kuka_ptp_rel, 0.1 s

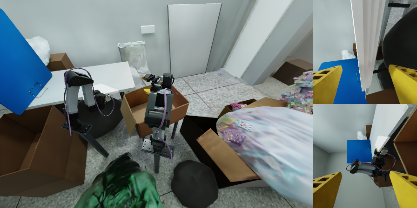R joints 4 80 45 18 -73 73, 315 -130 252, 22 97 -9, -2 -9 -100, 93. L joints -25 121 15 77 -66 64, 308 332 26, 71 68 -19, -16 -11 -98, 92. Camera -260 -366 715, 66 17 -74, 26 -97 1

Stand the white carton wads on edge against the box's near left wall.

R: GRIP(93.0)
L: PTP_REL {A1 2.25, A2 0.71, A3 0.65, A4 1.03, A5 2.15, A6 1.39}
L: GRIP(92.9)
